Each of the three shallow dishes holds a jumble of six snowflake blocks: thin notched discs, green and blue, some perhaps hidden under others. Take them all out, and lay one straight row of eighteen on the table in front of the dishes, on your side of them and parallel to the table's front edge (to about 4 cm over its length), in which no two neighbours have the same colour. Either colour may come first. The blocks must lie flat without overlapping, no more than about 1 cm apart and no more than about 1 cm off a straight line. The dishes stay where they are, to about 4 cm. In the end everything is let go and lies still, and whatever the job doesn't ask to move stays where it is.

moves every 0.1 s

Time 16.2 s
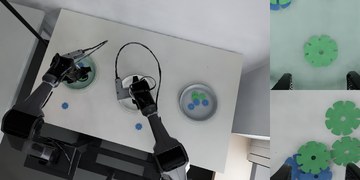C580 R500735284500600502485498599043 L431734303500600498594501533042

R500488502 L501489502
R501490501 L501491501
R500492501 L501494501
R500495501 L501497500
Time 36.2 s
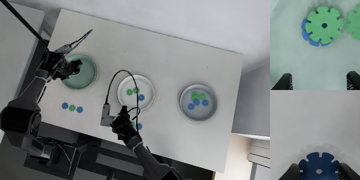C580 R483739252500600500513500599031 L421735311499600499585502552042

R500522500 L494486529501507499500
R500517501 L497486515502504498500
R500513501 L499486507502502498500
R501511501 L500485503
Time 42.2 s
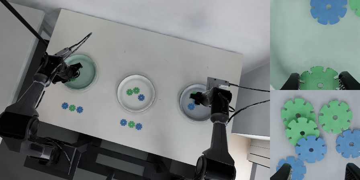C580 R572733276497600501596503473043 L423733302500600498584501555031

R493512500504538504500 L523509450500493500500
R494513501503534504500 L522509449500493500500
R494512501503530504500 L522510449500492500500
R495516501503519503500 L521511450500492500500
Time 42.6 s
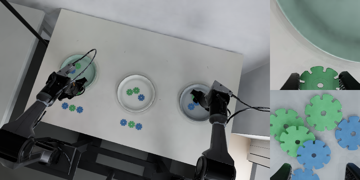C580 R571736276496600504580505440043 L430733285500600500579500561031

R495520501502510502500 L521511450499492500500
R496519501501504502500 L518512456499493500500
R497516501 L515513461498493500500
R497513501 L511518469498493500500
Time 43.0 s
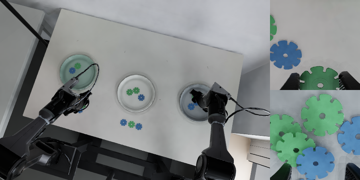C580 R571740276496600505576507436043 L436734271501600500574499567031

R497511500 L509523473498494501500
R497511500 L506529481498495501500
R497512500 L504531487498496502500
R497512499 L501529493498498502500
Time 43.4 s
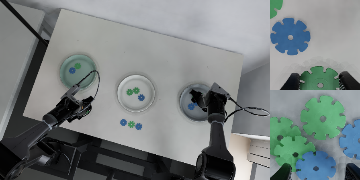C580 R571742276496600505576507436043 L438738266502600501570498571031

R497512498 L500526494498499502500
R497510498 L498520494498500502500
R497508499 L498516494497501502500
R498506500 L498513494497501503500
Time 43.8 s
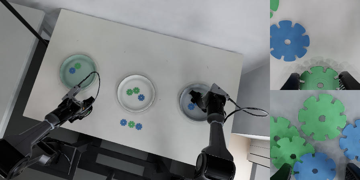C580 R571743276496600505576507436043 L439742266502600502569497572031

R498506500 L498513494497501503500
R497506500 L498512494497501503500
R498505500 L498512494497501503500
R498505499 L498509495497500502500
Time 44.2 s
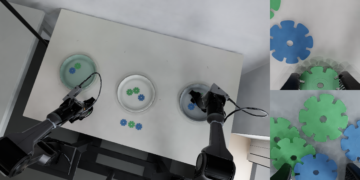C580 R571744276495600505576507435043 L438744265500600501570499571031

R498503499 L498506497
R499503499 L499503499
R499503499
R499503499
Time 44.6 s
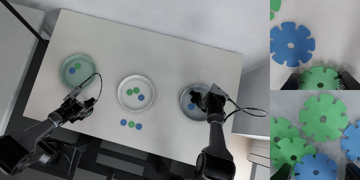C580 R571744276495600506576507435043 L438745265500600500570500571031

R499503499
R499503499
R499503499
R499502499
R499502500
R499503499
R499503499
R499502499499500500482 L500500499500500500514
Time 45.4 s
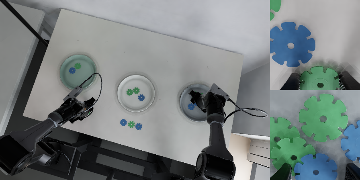C580 R571744276495600506576508435038 L438745265500600500570500571034

R499502499499500500482 L500500499500500500512
R499502500499500500491 L500499499500500500507
R499502500499500500494 L500498500
R500500500499500500494 L499489500
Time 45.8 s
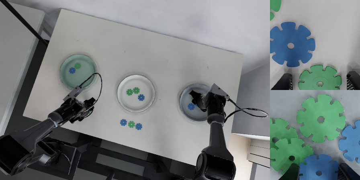C580 R571744276495600506576508435031 L438745265500600500570500571042

R500499501500500500494 L499480500500499500500
R499490501499500500504 L498470508500495500500
R499481501 L496465516500490500500
R500471501498500499500 L490472531500486500500
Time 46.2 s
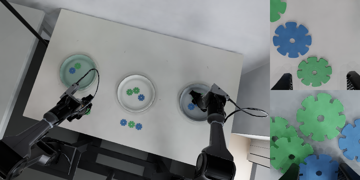C580 R571743275495600505575507435031 L437737268499600500566500575042

R500462502497500498500 L486481543500483500500
R501467503 L480488558500481499500
R502474502500500497500 L477492568500481500500
R503480502502500497500 L475492574500481500500
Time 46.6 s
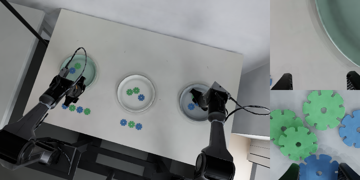C580 R570739276495600501575505434031 L431734288499600500547500588042

R503483502502499497500 L474491575500481500500
R503483502502499497500 L476490567500482499500
R503483502502499497500 L479489558501483499500
R502486502 L486489543501485499500
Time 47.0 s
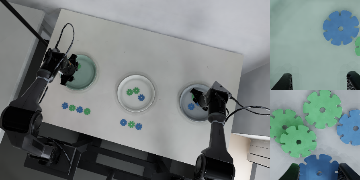C580 R570736276496600503576504435031 L423734310499600499529501596042

R502491501 L490488531501487499500
R501496501 L495487517501492499500
L498487508502495499500
L500486503502498500500
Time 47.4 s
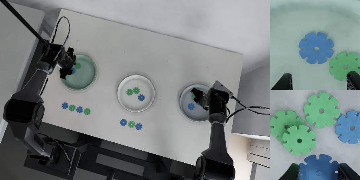C580 R571734276497600503576504435031 L421735316500600497521503598042

L501486502503498500500
L501486502503499500500
L501486502503499500500
L501487502
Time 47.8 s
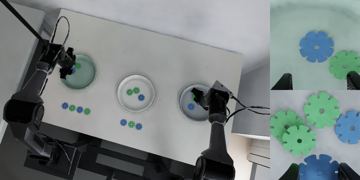C580 R571734276497600503576504435031 L422734316500600498520502598042

L500489502
L500494501
L500498501
hold
